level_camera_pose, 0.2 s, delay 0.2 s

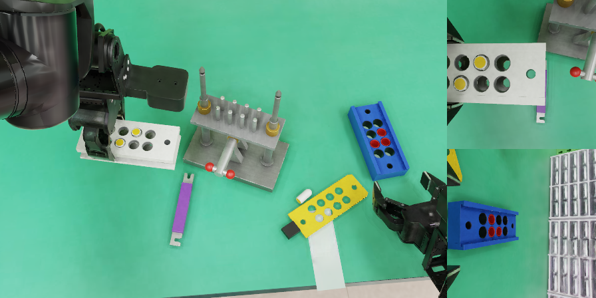R 311 799 362, -20 34 92, 98 0 21, 85. L -174 662 373, -1 100 -1, -13 -2 -99, 60. Camera 831, 0 88 47, 100 0 0
R578700341480534592598500521085 L456666343499600499487498401060

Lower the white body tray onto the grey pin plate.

R578700341481534592598500520086 L473648345500600499478499402018
